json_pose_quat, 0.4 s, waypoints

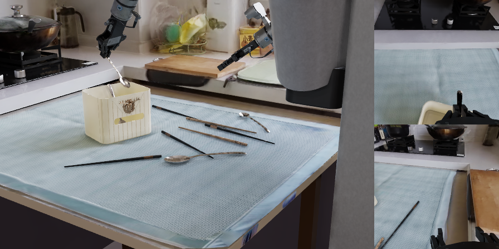R 417 -334 136, 78 20 -60, 25 -97 0, 63. L 561 86 229, 55 -11 -83, -10 -99 7, 7. Camera -435 1183 511, 52 -79 -32, -84 -55 -1
{"right": {"position": [0.417, -0.334, 0.136], "rotation": [0.056, -0.886, -0.114, -0.446], "gripper": 0.063}, "left": {"position": [0.561, 0.086, 0.229], "rotation": [0.046, 0.955, -0.039, 0.290], "gripper": 0.007}}

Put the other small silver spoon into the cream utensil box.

{"left": {"position": [0.572, 0.096, 0.173], "rotation": [0.038, 0.937, -0.070, 0.339], "gripper": 0.000}}
